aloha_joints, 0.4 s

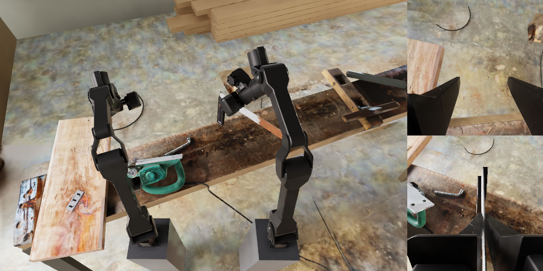R joints 13 108 122 -78 -22 -23, 398 -74 277, 31 46 -83, 68 -72 -14, 1. L joints 20 117 104 -48 7 -3, 485 381 142, 50 5 -87, 32 -94 13, 60. Camera -183 3 947, 55 3 -83, 1 -100 -3
[0.342, 2.042, 1.814, -0.836, 0.120, -0.050, 0.70, 0.222, 1.887, 2.131, -1.365, -0.392, -0.405, 0.01]

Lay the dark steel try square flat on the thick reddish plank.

[0.118, 1.868, 1.483, -0.413, 0.213, -0.053, 0.70, 0.222, 1.887, 2.131, -1.365, -0.392, -0.405, 0.00]
